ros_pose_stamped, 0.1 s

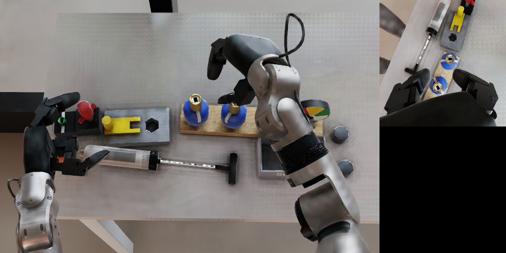R 380 -25 155, -19 48 -85, 94 34 -1, 36, tips -13 60 129, -13 105 126, -47 42 59. L 313 187 156, 50 -86 -2, 86 50 0, 96, tips 17 29 123, 16 142 132, 45 42 56. Camera 8 -4 865, 39 4 -92, 2 -100 -3
right_pose: {position: {x: 0.3795, y: -0.0252, z: 0.1545}, orientation: {x: -0.555, y: -0.787, z: -0.149, w: 0.225}}
right_gripper: {position: 0.0363}
right_thumb: {thumb_x: -0.0126, thumb_y: 0.0596, thumb_z: 0.1294}
right_index: {index_x: -0.0134, index_y: 0.1045, index_z: 0.1265}
right_middle: {middle_x: -0.0474, middle_y: 0.0421, middle_z: 0.0593}
left_pose: {position: {x: 0.3128, y: 0.1872, z: 0.1564}, orientation: {x: 0.357, y: 0.619, z: -0.347, w: 0.608}}
left_gripper: {position: 0.0960}
left_thumb: {thumb_x: 0.0171, thumb_y: 0.0293, thumb_z: 0.1232}
left_index: {index_x: 0.0164, index_y: 0.1424, index_z: 0.1317}
left_middle: {middle_x: 0.0451, middle_y: 0.0419, middle_z: 0.0556}

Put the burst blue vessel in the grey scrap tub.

right_pose: {position: {x: 0.3817, y: 0.0045, z: 0.1509}, orientation: {x: -0.532, y: -0.805, z: -0.139, w: 0.222}}
right_gripper: {position: 0.0417}
right_thumb: {thumb_x: -0.0126, thumb_y: 0.0597, thumb_z: 0.1294}
right_index: {index_x: -0.0133, index_y: 0.1042, index_z: 0.1264}
left_pose: {position: {x: 0.3129, y: 0.1873, z: 0.1565}, orientation: {x: 0.356, y: 0.619, z: -0.347, w: 0.608}}
